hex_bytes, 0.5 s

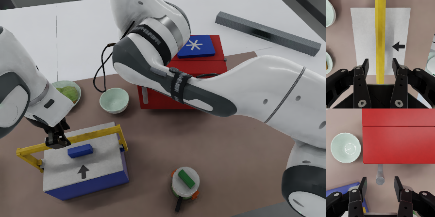R -65 532 487, 0 98 21, 100 0 0, 50. L -276 540 265, 0 100 0, 27 0 -96, 51. Camera 834, 0 83 55, 100 0 0

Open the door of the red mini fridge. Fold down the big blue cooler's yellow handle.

7607FAA727FF8017F86D48138159F58008008006D4
